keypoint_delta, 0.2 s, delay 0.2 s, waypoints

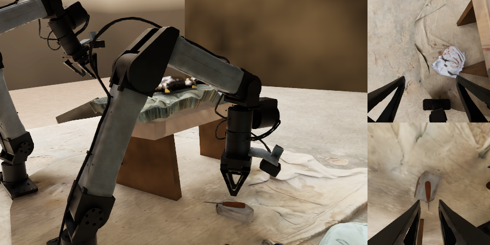R 124 335 693, -2 100 -1, -27 -1 -96, 36. L -326 98 1074, 37 88 31, 65 0 -76, 98. Camera 415, 0 24 97, 100 0 0

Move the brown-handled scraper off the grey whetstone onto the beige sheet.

R502528501503499498505501506
